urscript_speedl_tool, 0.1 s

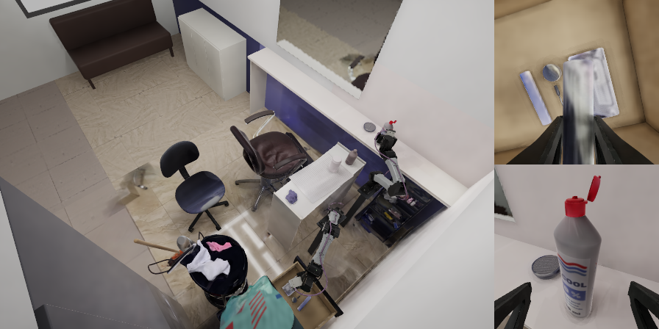R 1047 1526 1335, 45 15 88, 89 1 -45, 88. L 331 1835 345, -28 95 -16, -34 6 94, 26. Camera 2139, 0 82 57, 100 0 0

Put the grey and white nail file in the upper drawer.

speedl(in_tool([0.000, 0.000, 0.000, 0.00, 0.00, 0.00]), a=5) # right
rq_move(1) # right
speedl(in_tool([-0.060, -0.263, 0.122, 0.25, 0.18, -0.77]), a=5) # left
rq_move(255) # left
